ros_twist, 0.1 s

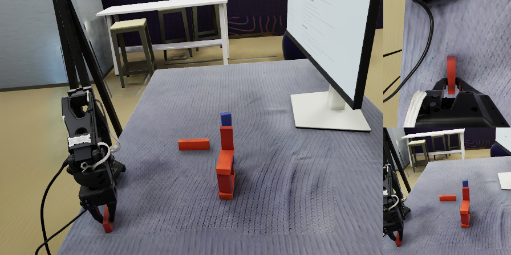R 57 -144 23, 0 -1 -100, 94 33 0, 12. Camera 385 -541 483, -23 84 -50, 97 20 -12

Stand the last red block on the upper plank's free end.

twist: {linear: {x: 0.009, y: -0.003, z: 0.013}, angular: {x: 0.00, y: 0.00, z: 0.00}}
gripper: {position: 0.000}
